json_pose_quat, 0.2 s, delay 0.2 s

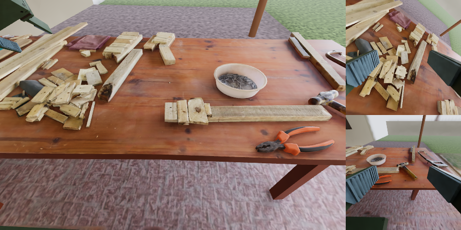R 260 -467 208, 94 2 -34, 2 -100 0, 86. L 539 369 200, 77 1 -63, 32 -87 38, 86. Base. Head 2 45. Camera 139 4 351, 70 3 -71, 4 -100 0
{"right": {"position": [0.260, -0.467, 0.208], "rotation": [0.005, -0.818, -0.008, -0.575], "gripper": 0.086}, "left": {"position": [0.539, 0.369, 0.200], "rotation": [0.105, 0.873, 0.232, 0.415], "gripper": 0.086}, "base": [0.000, 0.000, 0.000], "head": [0.035, 0.786]}

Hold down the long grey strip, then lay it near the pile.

{"base": [0.020, -0.003, 0.000]}
